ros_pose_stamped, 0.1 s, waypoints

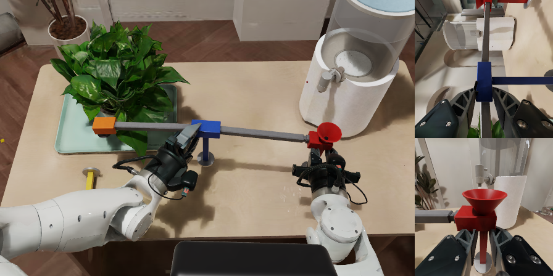R 492 -219 148, 97 -6 -24, -7 -100 -5, 14. L 507 81 190, 84 -54 0, 1 1 -100, 26. Camera -36 37 965, 56 2 -83, 3 -100 0
right_pose: {position: {x: 0.4920, y: -0.2190, z: 0.1476}, orientation: {x: 0.786, y: -0.043, z: 0.617, w: 0.002}}
right_gripper: {position: 0.0138}
left_pose: {position: {x: 0.5071, y: 0.0806, z: 0.1898}, orientation: {x: -0.335, y: 0.622, z: -0.620, w: 0.342}}
left_gripper: {position: 0.0260}

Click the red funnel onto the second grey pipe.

right_pose: {position: {x: 0.4927, y: -0.2136, z: 0.1492}, orientation: {x: 0.785, y: -0.042, z: 0.618, w: -0.001}}
right_gripper: {position: 0.0002}
left_pose: {position: {x: 0.5066, y: 0.0795, z: 0.1901}, orientation: {x: -0.339, y: 0.622, z: -0.617, w: 0.343}}
left_gripper: {position: 0.0000}
